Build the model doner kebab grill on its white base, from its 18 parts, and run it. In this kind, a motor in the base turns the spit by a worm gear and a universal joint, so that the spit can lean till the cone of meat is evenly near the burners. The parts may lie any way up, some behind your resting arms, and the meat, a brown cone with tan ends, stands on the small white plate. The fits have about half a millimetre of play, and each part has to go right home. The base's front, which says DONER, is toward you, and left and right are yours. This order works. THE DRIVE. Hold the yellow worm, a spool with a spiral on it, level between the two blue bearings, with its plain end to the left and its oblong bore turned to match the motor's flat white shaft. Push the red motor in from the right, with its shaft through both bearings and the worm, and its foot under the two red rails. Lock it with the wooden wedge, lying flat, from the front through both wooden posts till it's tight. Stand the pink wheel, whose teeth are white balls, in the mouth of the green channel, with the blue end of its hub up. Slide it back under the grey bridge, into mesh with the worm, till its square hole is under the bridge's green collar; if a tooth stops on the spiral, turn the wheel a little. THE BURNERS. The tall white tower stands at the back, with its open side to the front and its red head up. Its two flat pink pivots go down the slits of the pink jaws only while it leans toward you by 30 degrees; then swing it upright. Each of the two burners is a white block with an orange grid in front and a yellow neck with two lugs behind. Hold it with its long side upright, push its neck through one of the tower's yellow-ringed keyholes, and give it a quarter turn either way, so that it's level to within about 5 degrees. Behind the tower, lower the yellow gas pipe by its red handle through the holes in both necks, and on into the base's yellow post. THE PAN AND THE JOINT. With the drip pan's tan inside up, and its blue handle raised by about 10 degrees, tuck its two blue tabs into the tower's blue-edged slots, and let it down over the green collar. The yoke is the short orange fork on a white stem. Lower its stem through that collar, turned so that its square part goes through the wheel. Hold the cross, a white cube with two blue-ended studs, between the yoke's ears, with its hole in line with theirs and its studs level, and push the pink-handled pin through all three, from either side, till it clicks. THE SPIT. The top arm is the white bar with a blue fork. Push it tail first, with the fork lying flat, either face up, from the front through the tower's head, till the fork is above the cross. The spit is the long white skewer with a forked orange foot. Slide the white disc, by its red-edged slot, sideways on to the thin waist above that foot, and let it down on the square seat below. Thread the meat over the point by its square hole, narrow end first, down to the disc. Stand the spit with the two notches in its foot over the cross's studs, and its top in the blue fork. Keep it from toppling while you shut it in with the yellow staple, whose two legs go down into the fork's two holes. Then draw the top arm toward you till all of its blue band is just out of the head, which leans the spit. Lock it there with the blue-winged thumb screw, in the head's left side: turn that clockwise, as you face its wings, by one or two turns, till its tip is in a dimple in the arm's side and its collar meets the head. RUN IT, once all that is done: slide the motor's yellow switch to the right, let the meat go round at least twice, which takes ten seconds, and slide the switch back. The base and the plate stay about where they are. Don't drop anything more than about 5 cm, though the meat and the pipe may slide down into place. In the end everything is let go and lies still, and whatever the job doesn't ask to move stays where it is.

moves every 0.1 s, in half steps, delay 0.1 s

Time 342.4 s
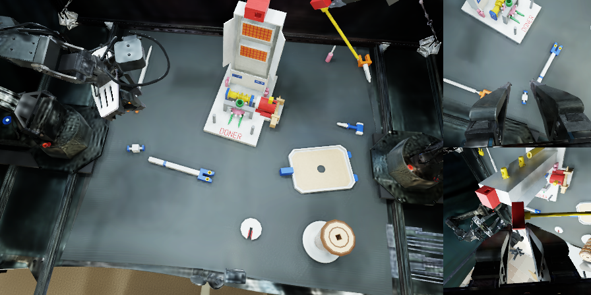C567 R552611379429570493567565464019 L457648340551585514526500403027

R454428526511474540490
R451436525511472540490
R449444523510472541490
R450448521510472541490
R453450522510474541490
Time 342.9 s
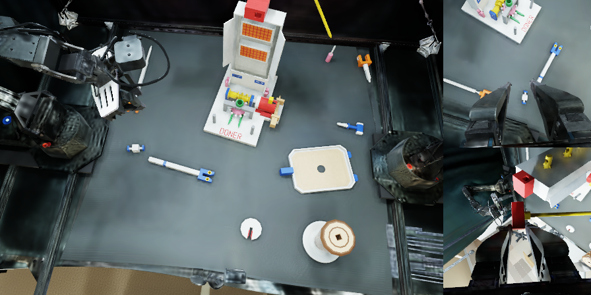C567 R542601384416549479553582480019 L457648340551585514526500403027

R455450523510474543490
R459450522510476543490
R463452521511478545490
R467454520513480546490
R469456521513482546490
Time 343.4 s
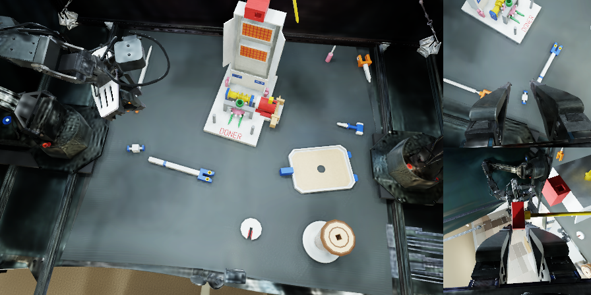C567 R533596390410526465531595492019 L457648340551585514526500403027

R475456519513482546490
R479458518513484544490
R486466509508490531490
R491478497507496521490
R492486488507498515490
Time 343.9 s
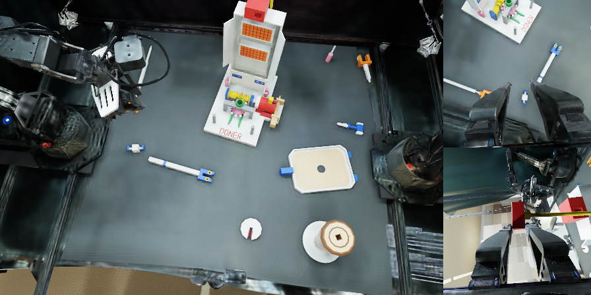C567 R529593395410506457507600499019 L457648340551585514526500403027

R493492485504498511490
R492492484503498509490
R492490484503498509490
R492486484505500509490
R492488484505500509490
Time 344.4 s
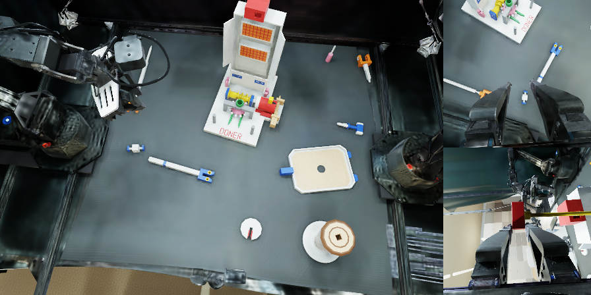C567 R529596394410504456504600499019 L457648340551585514526500403027

R494486483506498511490
R496480482506498511490
R497474484505500509490
R499472485504500507490
R497470486505500509490
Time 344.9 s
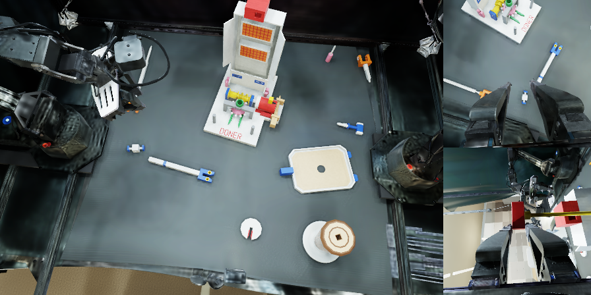C567 R528598394410503456503600499019 L457648340551585514526500403027

R499470485505500509490
R497470486507500508490
R500474487506500506490
R499480490
R500488494
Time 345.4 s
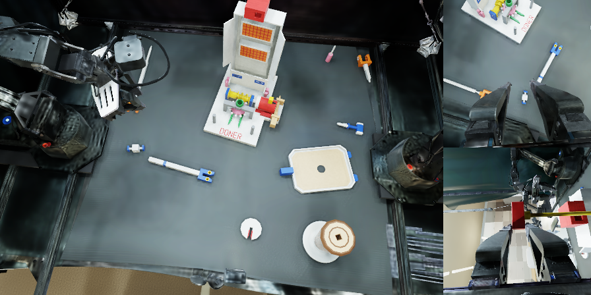C567 R528596393410501456501600500019 L457648340551585514526500403027

R501494497
hold
hold
hold
R500504500
R500510500
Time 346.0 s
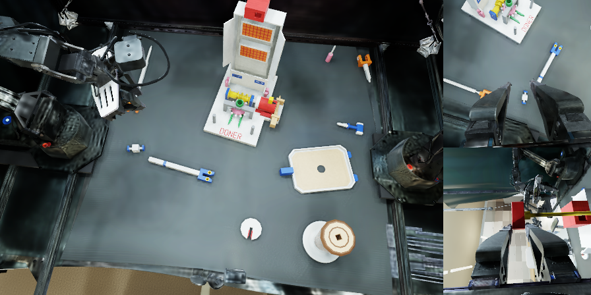C567 R528595392410500456500600502019 L457648340551585514526500403027

R498512501
R500514500499500496490
R500516500
R497516499
R500512500
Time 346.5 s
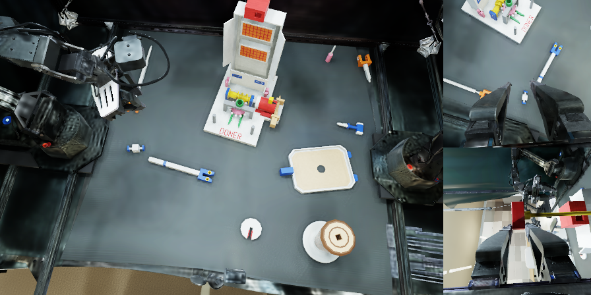C567 R528596392410501456500600502019 L457648340551585514526500403027

R500508500
R500508500
R497506499
R500504500
R500504500
R500504500
hold
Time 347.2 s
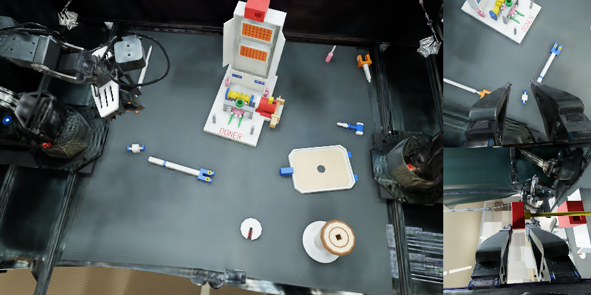C567 R528597392410502456501600502019 L457648340551585514526500403027

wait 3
R500502500
R500506500497498499490
R499504498
R498504501
R499504503
R499504503
hold
R499504503
R499504503
R497504505
R499504503
R499504503
hold
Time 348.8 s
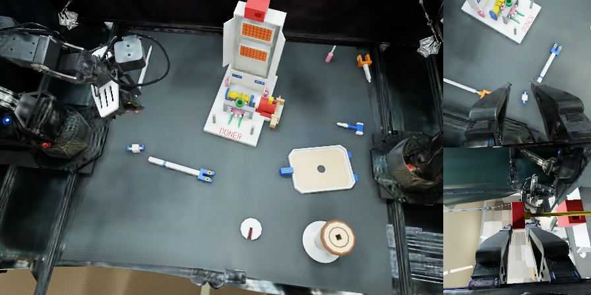C567 R528598392411502455501600501019 L457648340551585514526500403027

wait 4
R500502500
R500506500
R501510502
R501510502
R498514501
R501516502499498498490
R500518500
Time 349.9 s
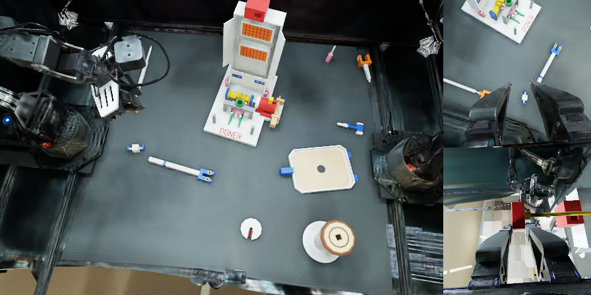C567 R528599392411502455501600501019 L457648340551585514526500403027

R502518499
R500518500
R500518500
R501520502
R503520501
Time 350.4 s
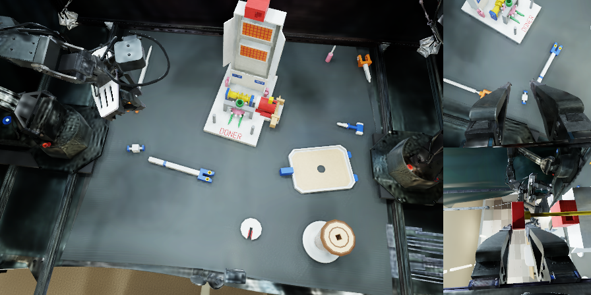C567 R527601392411502454501600501019 L457648340551585514526500403027

R503520501
R501518502
R501520502
R503518501
R503522501
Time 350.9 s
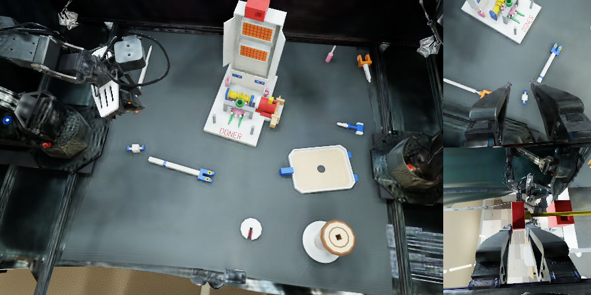C567 R527604392411502454501600501019 L457648340551585514526500403027

R500518500
R501518502
R501520502
R501522502
R502518499
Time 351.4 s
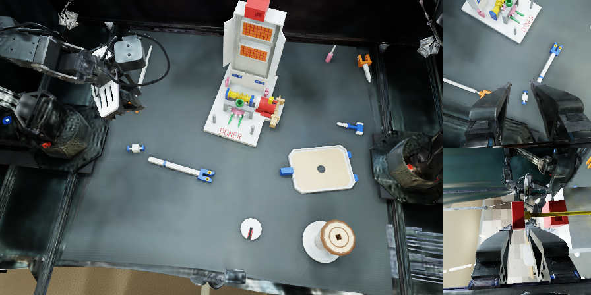C567 R527606392411502454501600501019 L457648340551585514526500403027

R503518501
R503520501
R503520501
R501520502
R501520502
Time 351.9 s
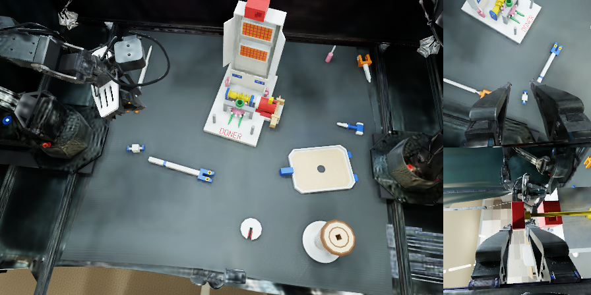C567 R527609392411502454502600501019 L457648340551585514526500403027

R503518501
R502522499
R502518499
R501518502
R501518502
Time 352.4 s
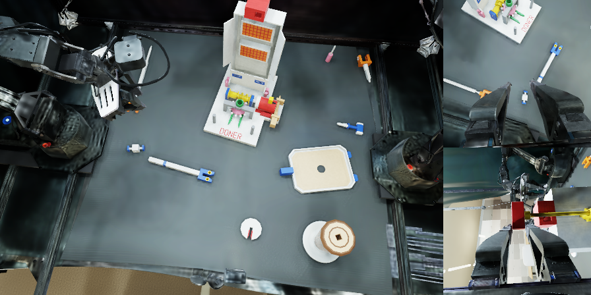C567 R528611392411502454501600501019 L457648340551585514526500403027

R501522502
R502518499
R502516499
R500514500
R502516499
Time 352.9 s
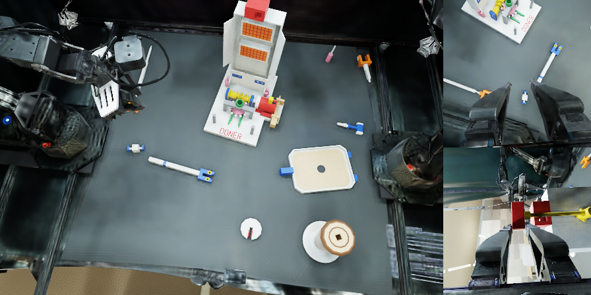C567 R527613392411502454502600501019 L457648340551585514526500403027

R502516499
R502512499
R502510499
R500508500
R500506500
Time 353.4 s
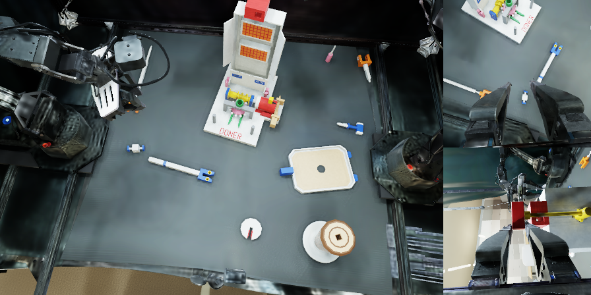C567 R528614392411502454502600501019 L457648340551585514526500403027

R500506500
hold
hold
hold
hold
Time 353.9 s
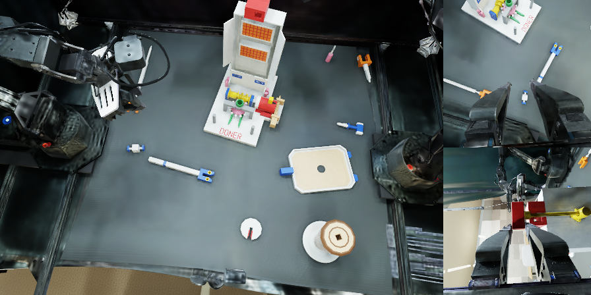C567 R528615392411502454502600501019 L457648340551585514526500403027

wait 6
R500506500
R503508501
R500512500
R501510502
R501512502
R500512500
R501516502
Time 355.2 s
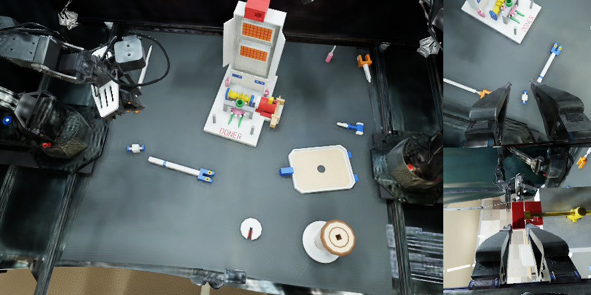C567 R528617392411502454502600502019 L457648340551585514526500403027

R501512502
R500512500
R501514502
R501514502
R501512502
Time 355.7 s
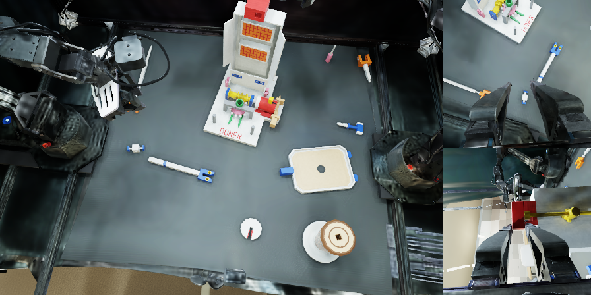C567 R528619392411502454502600502020 L457648340551585514526500403027

R501514502
R501514502
R501514502
R501514502
R501514504
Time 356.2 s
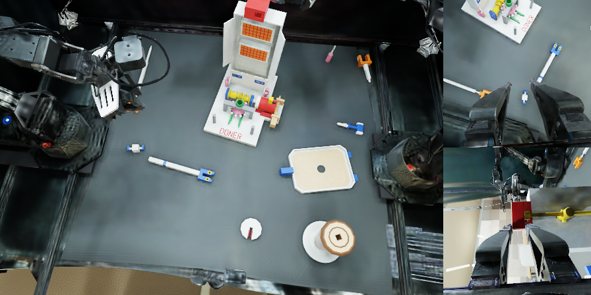C567 R528622392411502454502600502020 L457648340551585514526500403027

R501514502
R501516502
R501514502
R500512500
R501514502
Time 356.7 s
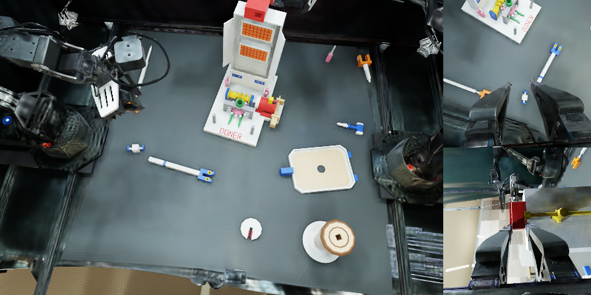C567 R528624392411502454502600502020 L457648340551585514526500403027

R501516502
R500512500
R501512502
R500516500
R501516502
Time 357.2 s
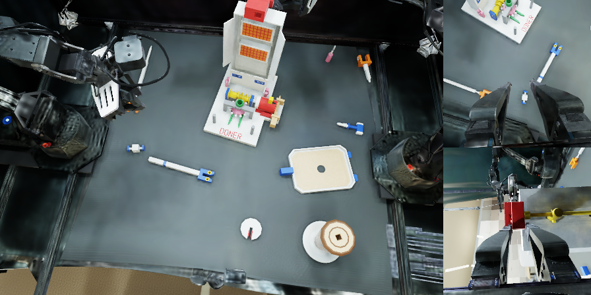C567 R528626392411502454502600502020 L457648340551585514526500403027

R501512502
R501514502
R501514502
R500516500
R501512502
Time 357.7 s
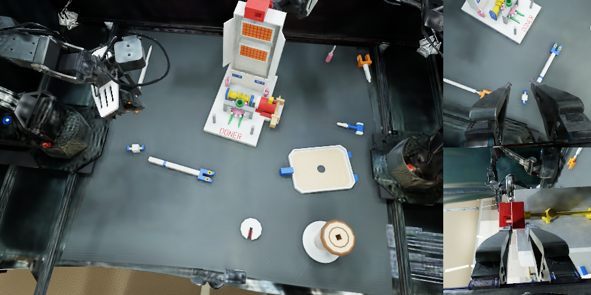C567 R528629392411502454502600502020 L457648340551585514526500403027

R501512502
R501514502
R500516500
R500512500
R500514500
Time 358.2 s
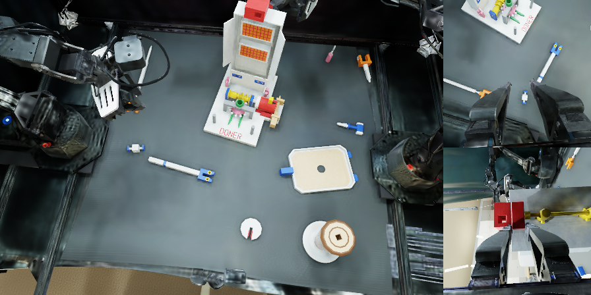C567 R528631392411502454502600502020 L457648340551585514526500403027

R501514502
R500516500
R500512500
R500512500
R500514500
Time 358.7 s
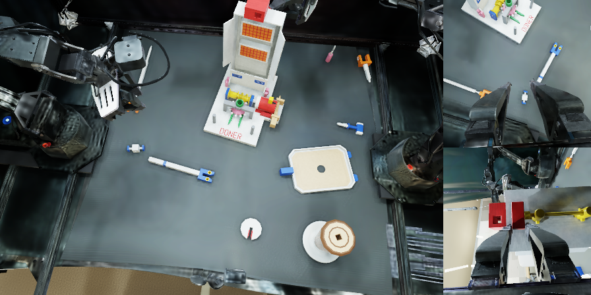C567 R528633392411502454502600501020 L457648340551585514526500403027

R503516501
R500512500
R500510500
R501508502
R500506500
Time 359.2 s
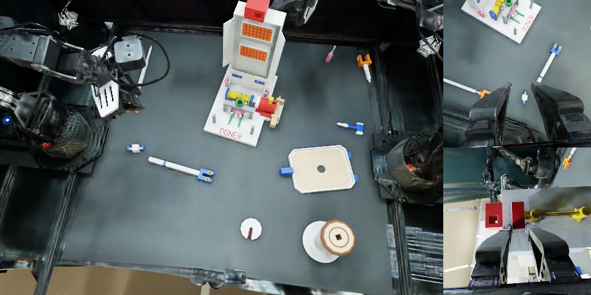C567 R528635392411502454501600501020 L457648340551585514526500403027

R500506500
R500506500
R500506500
R503506501
R500506500
R500504500
R500506500
R500506500499500498514
R500506500499500498513
R502504499499500498511
hold
R499496498
R500496500
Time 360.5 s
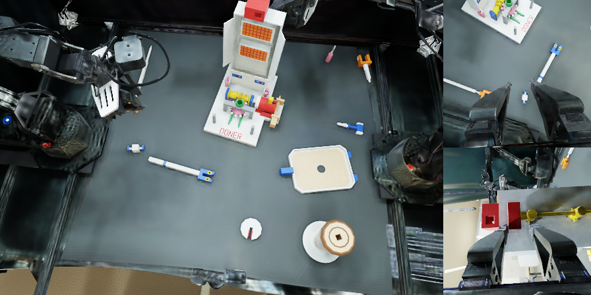C567 R528636392411502454502600501032 L457648340551585514526500403027

R500496500
R499496498
R500496500
R500496500
R500494500
hold
hold
R500496500
hold
hold
R500496500
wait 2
R527486510504500499500 L528498501503498497505
R551476519508500497500 L556494502504496494505
R559472525509502497500 L561490501504496494500
R549478515511504488500 L571488497505496490500
R535486497514504478500 L578488495507498489500
R524490484513502477500 L578490493507498489500
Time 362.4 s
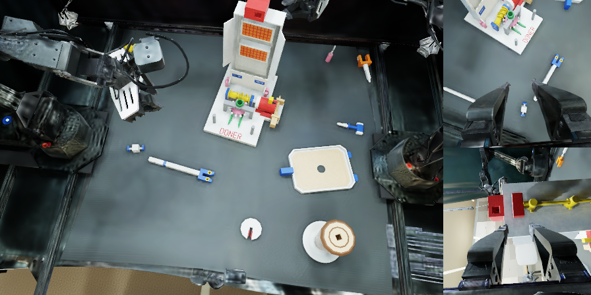C567 R535633394411509455508600504032 L467649340552583518529503404031

R524496484513502477500 L581490490506500487500
R527498485515504474500 L584494487504502488500
R527500487515504474500 L583494485504502488500
R528498490517506475500 L583498483504502488500
R531500492517506475500 L583502478504504488500
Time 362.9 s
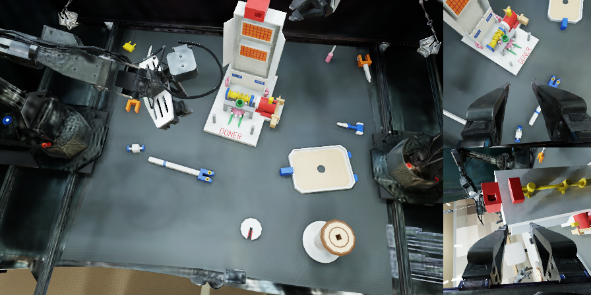C567 R540632389415529457526596514032 L485651339556580522530505405031

R532502494517508475500 L583502478504504488500
R533500497517510475500 L580506475503504489500
R534500499517512475500 L579510471502506487500
R534500501518512477500 L576512470500506487500
R534498501520512477500 L575514466501508489500
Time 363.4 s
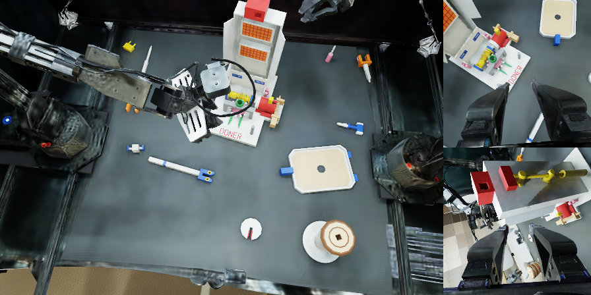C567 R546631386420549466543587524032 L501656334561576522528506404031

R538500506518514477500 L573518465501508489500
R535502505518512477500 L571516466501508489500
R538498506518514479500 L567520461499510490500
R540496508521514480500 L565524461497510491500
R540496508521514480500 L561524461497510491500
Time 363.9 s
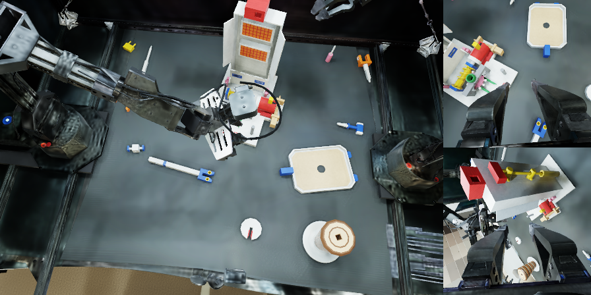C567 R553629385427565481559575531032 L516665327565573519522505403031

R541494509521516480500 L558526459497510491500
R542494511521518480500 L556528458497510492500
R541496509520518483500 L554526459497510492500
R540496501521516480500 L549530456496510493500
R535500492522514478500 L546532455494510494500
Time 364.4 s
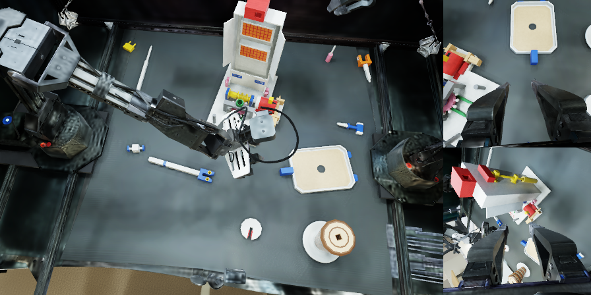C567 R562625385435576500571561535032 L527677319567573513516503401031

R528502489521510480500 L540526461494508494500
R511514469517500482500 L541518471496506493500
R500526449516492480500 L543512483497504492500
R492534439514490478500 L543510490498504494500
R489538436513486481500 L530494494498502494500
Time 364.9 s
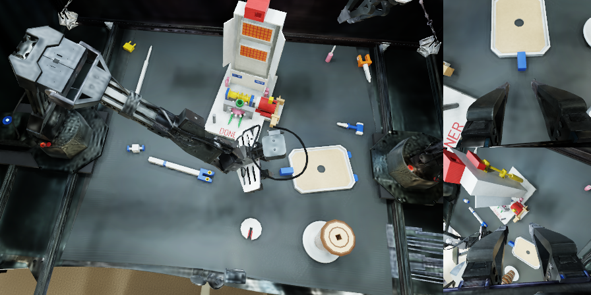C567 R566625376446583513579545542032 L535689313568573508511501401031

R490540438513484481500 L519480500500500494500
R490544438513482481500 L513472500500500494500
R491544436513478483500 L511472501498500494500
R495546436516478484500 L509470501498500494500
R497542442516480486500 L510468505497498492500
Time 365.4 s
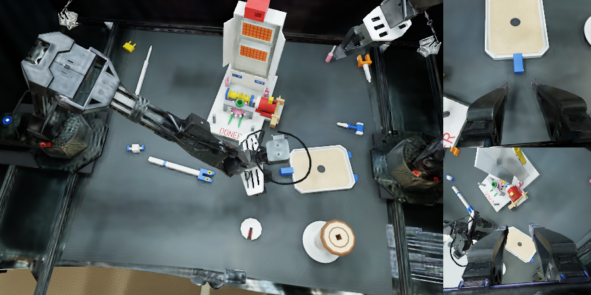C567 R564632359453587514576531557032 L536691312568573507509501400031

R500542443519478487500 L509470503500498494500
R504546442521474487500 L508472504
R502540455517478488500 L506480504
R505540458518478490500 L501490504
R506538462518478492500 L502492499
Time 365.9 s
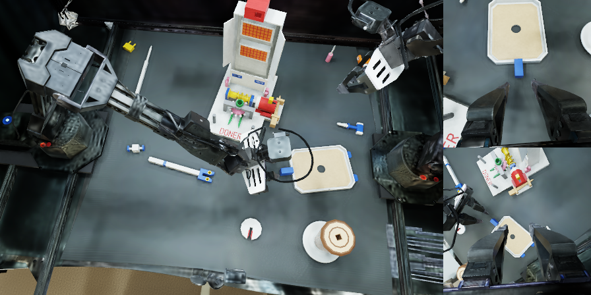C567 R565639344456588518565518574032 L538688312570571507510500401031

R504532467516480492500
R501530472515480495500
R501530478515482495500
R500528481515484495500
R499524484513488496500
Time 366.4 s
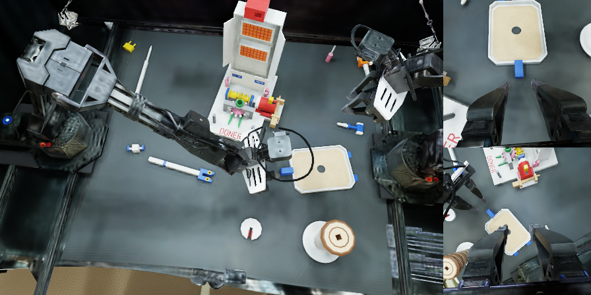C567 R568643335454587520553508584032 L538687313570571507510500401031

R499522490511490496500
R498520494509490497500
R495518497508492497500
R496516499508494497500
R495518497507494496500
